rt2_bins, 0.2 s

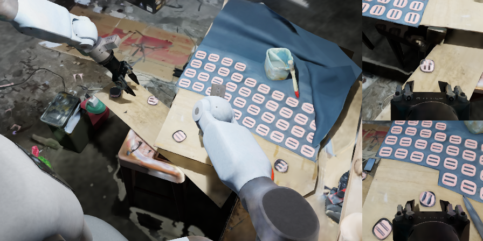R 607 -44 42, 44 25 -86, 49 -87 0, 59. L 565 297 -16, 26 -43 -87, -85 -53 1, 57. Camera 74 -363 963, 42 37 -83, 66 -75 0

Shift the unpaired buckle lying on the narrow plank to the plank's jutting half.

0 128 128 128 128 128 128 113 134 117 126 128 127 120 113
